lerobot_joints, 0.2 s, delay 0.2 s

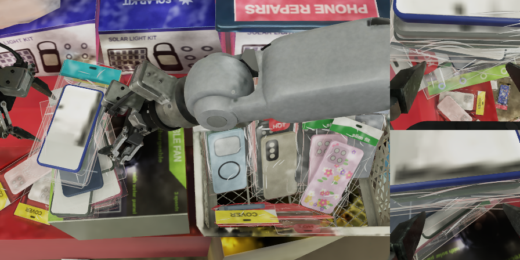R joints -124 -66 91 108 115 -23 9, 448 162 431, 26 63 -73, 92 -38 -1, 88. L joints 110 53 -55 -71 -68 -24 79, 491 271 440, -18 -43 -89, -93 38 1, 88. Camera 117 62 1123, 39 -8 -92, -21 -98 0
{"right_j1.pos": -124.2, "right_j2.pos": -65.9, "right_j3.pos": 91.3, "right_j4.pos": 108.0, "right_j5.pos": 115.3, "right_j6.pos": -23.0, "right_j7.pos": 8.5, "right_grip.pos": 100, "left_j1.pos": 110.0, "left_j2.pos": 53.2, "left_j3.pos": -55.1, "left_j4.pos": -71.3, "left_j5.pos": -68.2, "left_j6.pos": -24.2, "left_j7.pos": 78.9, "left_grip.pos": 100}

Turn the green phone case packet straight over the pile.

{"right_j1.pos": -124.8, "right_j2.pos": -67.7, "right_j3.pos": 92.4, "right_j4.pos": 109.7, "right_j5.pos": 122.5, "right_j6.pos": -18.9, "right_j7.pos": 20.5, "right_grip.pos": 100, "left_j1.pos": 118.1, "left_j2.pos": 58.5, "left_j3.pos": -60.0, "left_j4.pos": -60.5, "left_j5.pos": -71.1, "left_j6.pos": -32.0, "left_j7.pos": 85.7, "left_grip.pos": 100}
